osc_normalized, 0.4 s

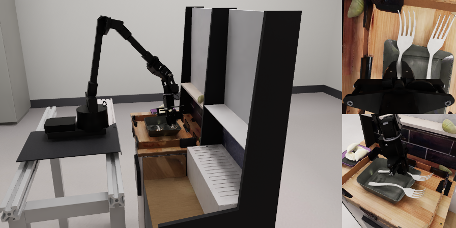R 273 -6 42, 3 -26 -97, -100 -8 -1, 7. Camera 45 -1062 451, 20 92 -33, 98 -21 0

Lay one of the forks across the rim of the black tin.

[-0.041, -0.015, 0.189, -0.011, 0.038, -0.016, 1.00]
